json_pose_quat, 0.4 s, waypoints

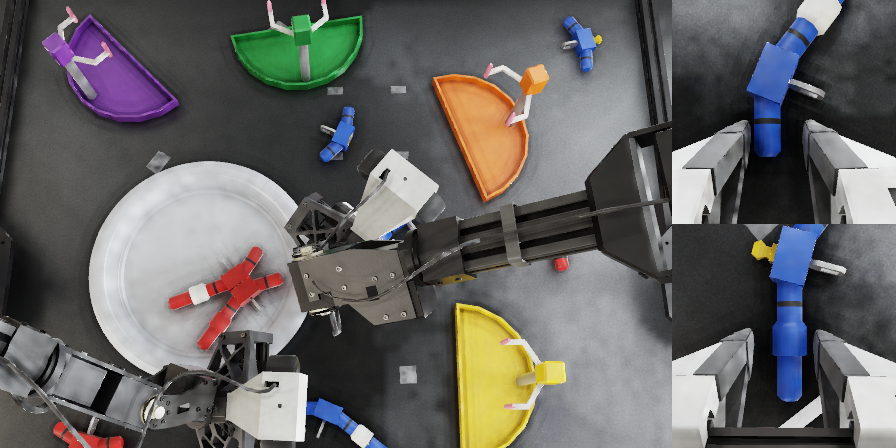R 48 -46 22, 39 -30 -87, -63 -77 -2, 33. L -143 42 15, -2 -59 -81, -100 2 0, 28. Camera -160 2 802, 28 0 -96, 0 -100 0
{"right": {"position": [0.048, -0.046, 0.022], "rotation": [0.075, 0.910, -0.328, 0.244], "gripper": 0.033}, "left": {"position": [-0.143, 0.042, 0.015], "rotation": [0.224, 0.665, -0.679, 0.216], "gripper": 0.028}}

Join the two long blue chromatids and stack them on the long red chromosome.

{"right": {"position": [0.048, -0.050, 0.017], "rotation": [0.083, 0.909, -0.325, 0.246], "gripper": 0.024}, "left": {"position": [-0.139, 0.042, 0.015], "rotation": [0.223, 0.667, -0.677, 0.217], "gripper": 0.019}}
